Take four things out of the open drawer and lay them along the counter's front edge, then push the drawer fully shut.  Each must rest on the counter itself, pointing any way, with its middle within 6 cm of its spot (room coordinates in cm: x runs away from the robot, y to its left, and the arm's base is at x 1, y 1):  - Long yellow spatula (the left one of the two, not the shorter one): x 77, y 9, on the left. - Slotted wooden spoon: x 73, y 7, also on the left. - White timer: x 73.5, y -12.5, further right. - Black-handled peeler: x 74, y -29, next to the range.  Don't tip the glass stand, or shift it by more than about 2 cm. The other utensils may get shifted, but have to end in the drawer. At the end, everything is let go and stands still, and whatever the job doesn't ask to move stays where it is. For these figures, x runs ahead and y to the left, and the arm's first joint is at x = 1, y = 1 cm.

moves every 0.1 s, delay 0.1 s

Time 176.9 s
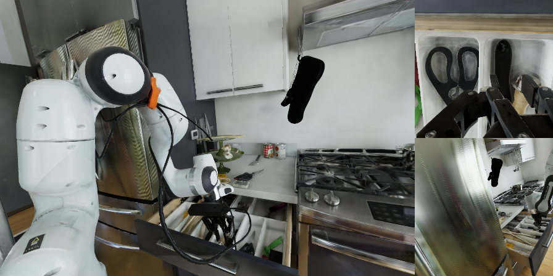C510 R503631399514598485412519543030e448480347

R499501491
R499501491
R498501492
R497501493
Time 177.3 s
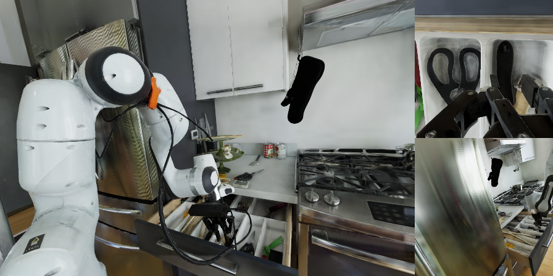C510 R503631399514598485412520544030e448480347

R497501493
R497501493
R497501493
R497501493
R497501494
R498500496
R498499498
R499498499
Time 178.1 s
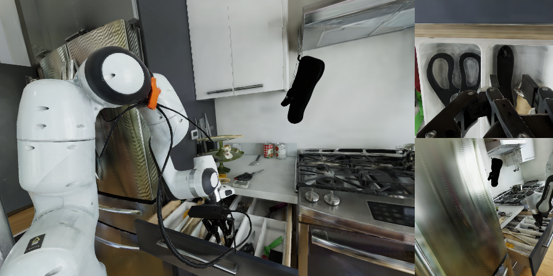C510 R503632397514598485412519544030e448480347

R499498499
R500497499
R500497499
R500497499
R500497499
R500497499
R500497499
R500497499
R500504498
R499512497
R500518496
R500523497
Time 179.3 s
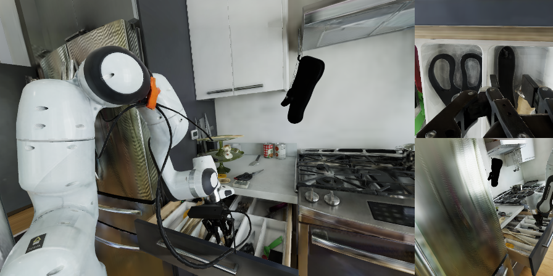C510 R503632397515598485413520544030e449480347

R501525499
R502525500
R503523501
R503521503
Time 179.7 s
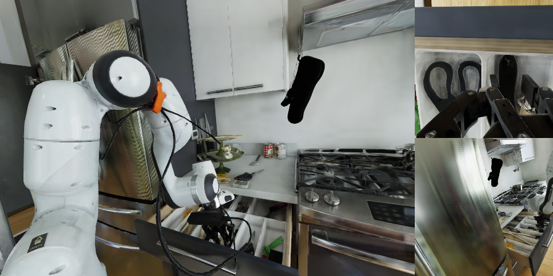C510 R502637394515598485413520544030e452482348

R504519505
R505518506
R505518506
R505518505
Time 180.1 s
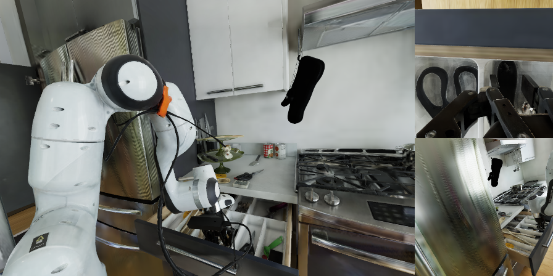C510 R502641394515598485413520544030e455483350

R505518505
R505518504
R505515505
R506513505
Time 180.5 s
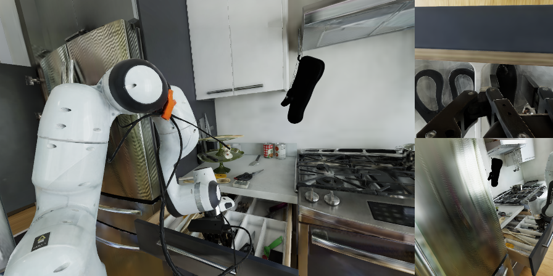C510 R502643394515598485413520544030e457485351

R506510505500500500470
R506508505500500500470
R505508505500500500472
R505507505500500501474
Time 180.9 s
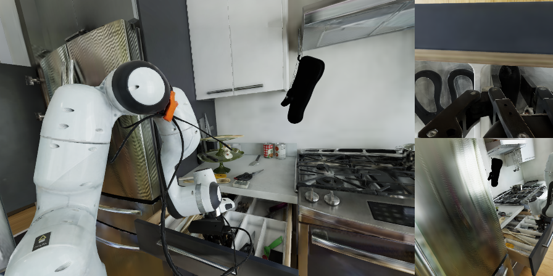C510 R502644394515598485413520544026e457485352

R505507505500500501475
R505507505500500501475
R504504505500499501490
R503501506500498501490
R502498507500496501490
R501495507500495501490
R501492508500494501490
R500489508500494501490
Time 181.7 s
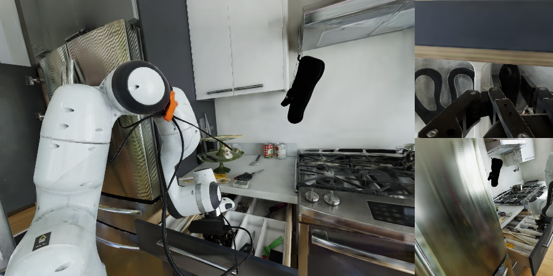C510 R502644394516598485412520542026e457485352

R499491507500495501490
R498493504500497501490
R497496502
R497498501
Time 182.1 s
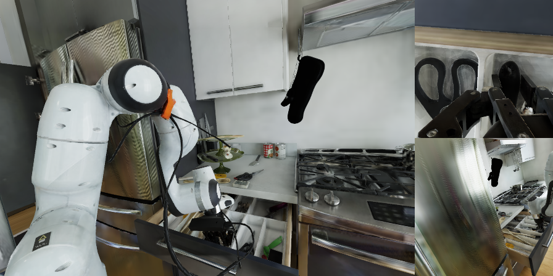C510 R503642396517598487411521539026e456484351

R497498500
R497499500
R497499500
R497499500
R497498500
R497499500
R497499500
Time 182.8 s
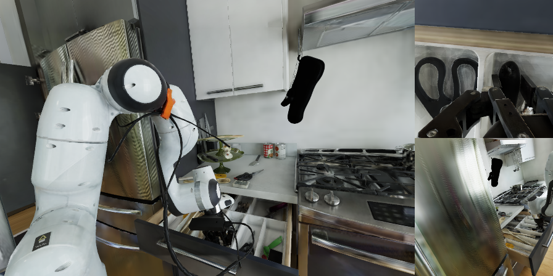C510 R503641396517598487410521539026e456484351

R497499500
R497499499
R497488500
R497478501
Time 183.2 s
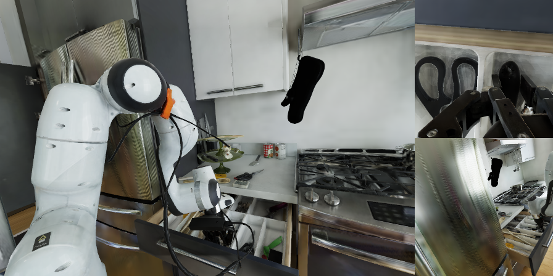C510 R503641396516598487410520539026e455484351

R499460503498501501490
R502446503498504501490
R507432504498509500490
R510424505498512500490
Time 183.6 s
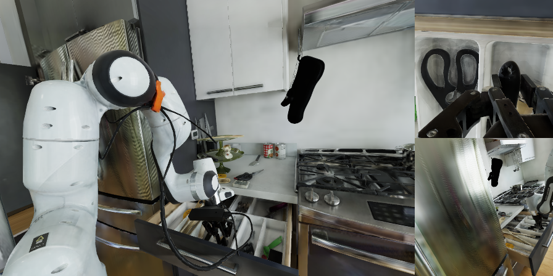C510 R503629399514598486412519544026e447480347

R514421508498514500490
R517421513498515501490
R525430522499517502490
R532439532499518503490
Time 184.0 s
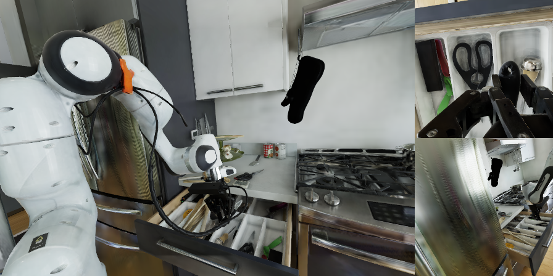C510 R507609401514598483420521556026e436475341

R536459537499517503490
R538477540499516504490
R538492542499515505490
R529503534499512505490
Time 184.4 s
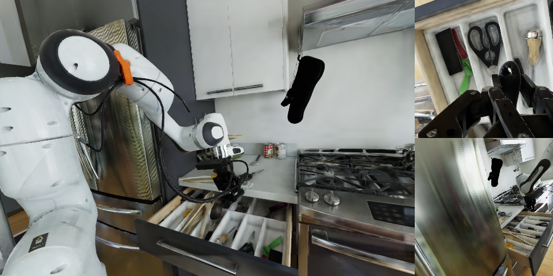C510 R518592410511598481430521568026e437476342

R531508535499511505490
R533509536498511504490
R538507539498512503490
R533506532498510502490
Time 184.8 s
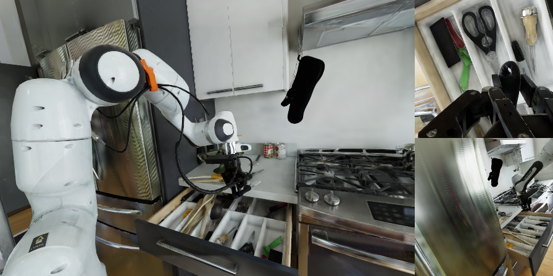C510 R524593418507598481436519574026e446479347

R536507531498510502490
R539507532497510502490
R543506535497511502490
R536506530497509502490
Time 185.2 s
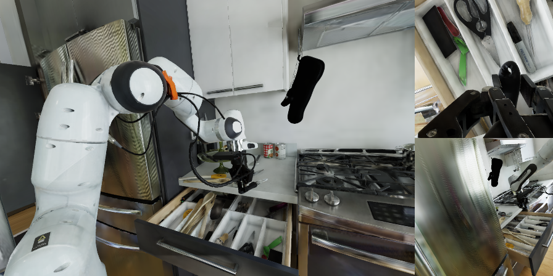C510 R533593427504598480444519581026e456486354

R538508531498509501490
R540508532497510501490
R543507535497512501490
R537507529497510501490
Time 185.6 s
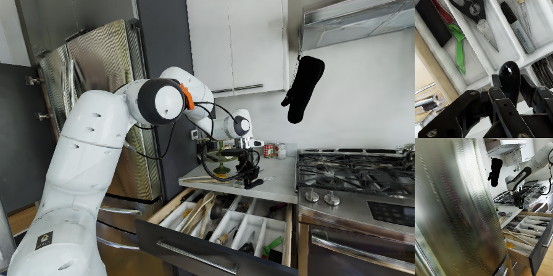C510 R541593435501598480451518585026e464494361

R538510530498510501490
R539512531498510501490
R540512531498510501490
R533512526498508501490
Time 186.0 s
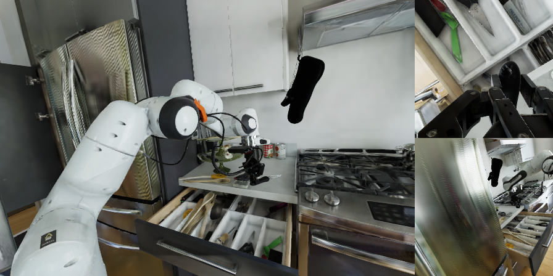C510 R550593443499598479458519589026e471505368

R527519521498506501490
R522524516498505501490
R518524512498504501490
R516523509499503500490
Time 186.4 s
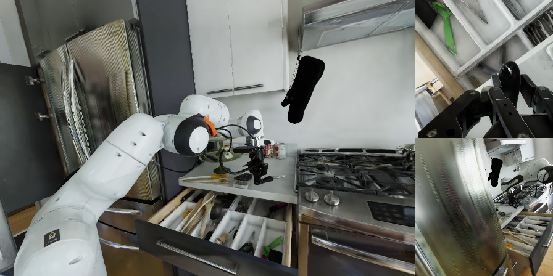C510 R554596448498598478461519590026e475516374

R514519507499503500490
R512516504499503500490
R510514502498503500490
R508512500
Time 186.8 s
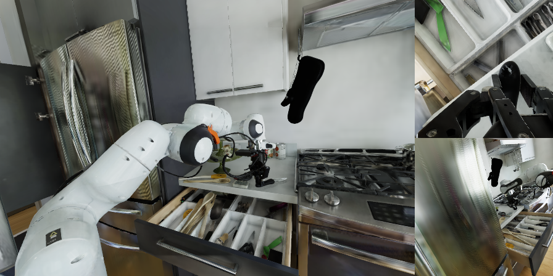C510 R557601450497598479461519590026e477523377

R507512499e504518506
R506513498
R506511498499502500519
R506509498499502500519
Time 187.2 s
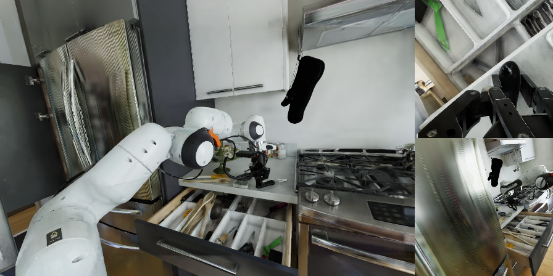C510 R557603451497598478462519590026e478525378

R505507497499502499519
R505506496499502499511
R505507496
R505507496
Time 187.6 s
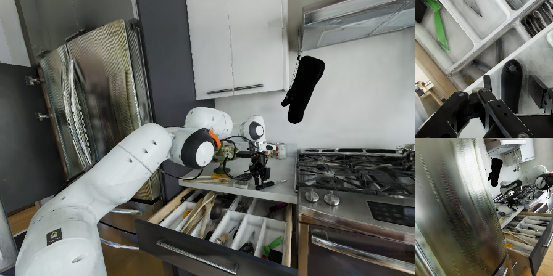C510 R557603451497598478462519590044e478526378

R505507496
R505507496
R505507496
R504507497
R503506498
R502505499
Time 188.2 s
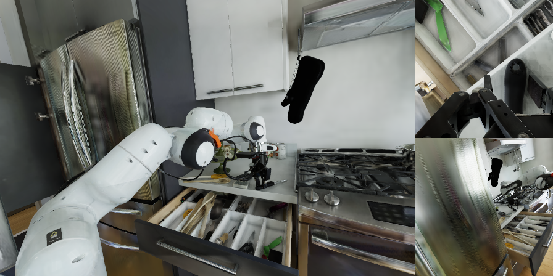C510 R558604450497597478463520591044e478526378

R501503500
hold
hold
hold
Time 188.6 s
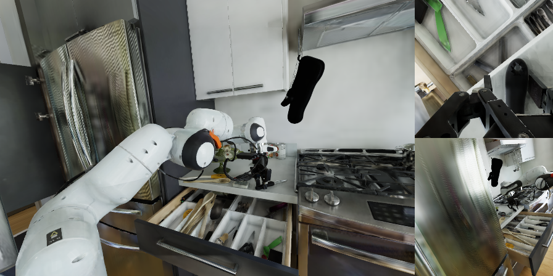C510 R558605450497597478463520591044e478526378

R500490501
R499480501500499500500
R491474490500497501500
R482469478500494502500
R474468466500492503500
R476474468500493504500
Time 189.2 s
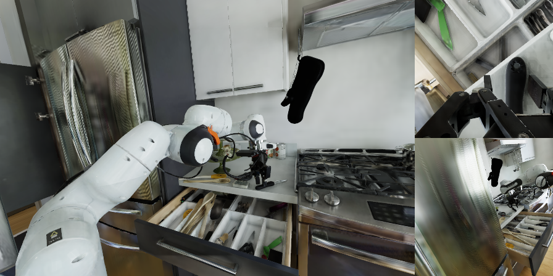C510 R558600449499598478462520590044e477522376

R470483462501493504500
R464493459502492505500
R459500455502491505500
R462500461502492505500
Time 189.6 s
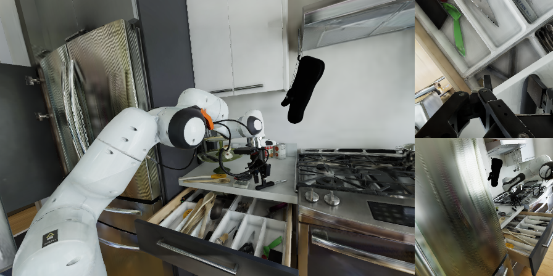C510 R553596439499597478456520588044e472507368

R460499460502492505500
R458497460503492505500
R456498457503492505500
R462497464503493504500
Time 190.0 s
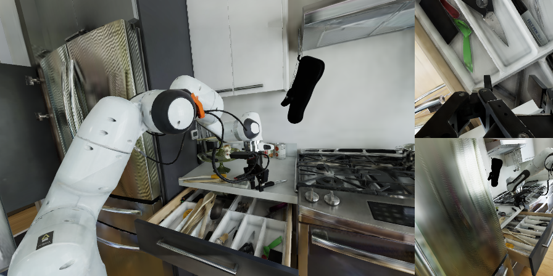C510 R547597429498597478451519585044e468497362

R461497463503493504500
R460497463503492504500
R458498460503491504500
R464497467503493503500
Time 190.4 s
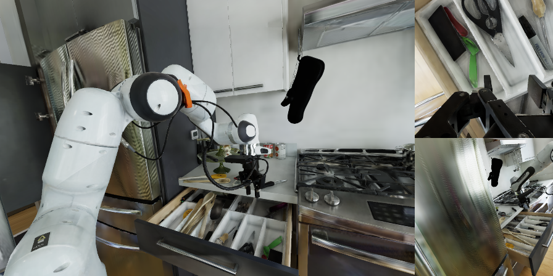C510 R539598419497598478446517583044e461489355

R464497465503493503500
R463497464503492503500
R461498460504491504500
R466498468503493503500
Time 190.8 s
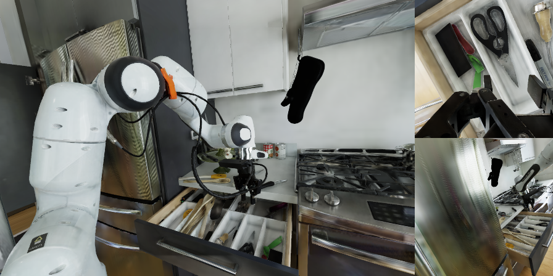C510 R531599408496598479441515579044e453482349

R466497466503493503500
R465498465503492503500
R462499462504491503500
R468498468503493502500
